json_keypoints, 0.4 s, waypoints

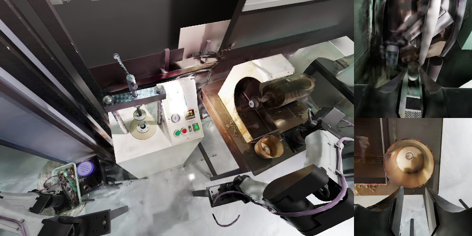R 145 -576 141, 9 -52 -85, -98 -18 0, 34. L 101 532 -349, 1 1 -100, 55 -84 0, 16. Camera 52 -1 732, 43 -17 -89, -20 -98 10
{"right": {"points": [133.9, -512.9, 242.8, 171.4, -571.1, 141.2, 118.6, -580.6, 141.3]}, "left": {"points": [100.5, 530.7, -228.8, 111.2, 516.4, -348.8, 91.2, 546.7, -348.7]}}

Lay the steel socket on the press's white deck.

{"right": {"points": [134.1, -514.2, 244.1, 171.0, -571.2, 141.6, 118.6, -580.6, 141.8]}, "left": {"points": [107.9, 544.9, -205.9, 114.2, 537.7, -325.9, 103.5, 554.6, -325.8]}}
